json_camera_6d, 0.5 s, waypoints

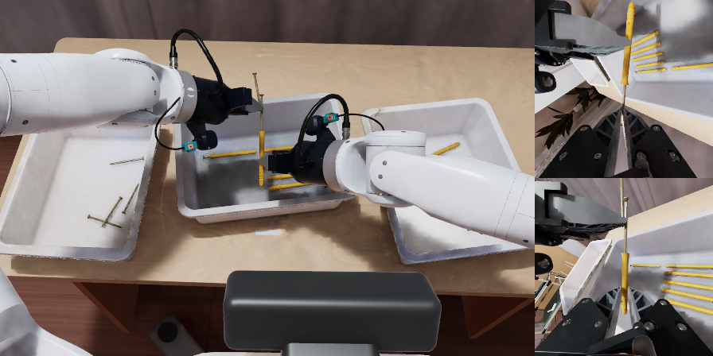R -4 -29 837, -70 -6 71, 71 -4 70, 7. L -16 -124 831, 72 -2 70, -70 4 72, 4. Camera 835, 0 -51 -86
{"right": {"position": [-0.004, -0.029, 0.837], "rotation": [0.008, -0.997, -0.072, 0.712, -0.045, 0.701], "gripper": 0.007}, "left": {"position": [-0.016, -0.124, 0.831], "rotation": [0.039, 0.999, -0.011, -0.696, 0.036, 0.717], "gripper": 0.004}}

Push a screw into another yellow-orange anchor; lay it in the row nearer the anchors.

{"right": {"position": [-0.003, -0.029, 0.837], "rotation": [0.007, -0.997, -0.073, 0.713, -0.046, 0.700], "gripper": 0.000}, "left": {"position": [-0.014, -0.112, 0.830], "rotation": [0.040, 0.999, -0.009, -0.696, 0.035, 0.718], "gripper": 0.000}}
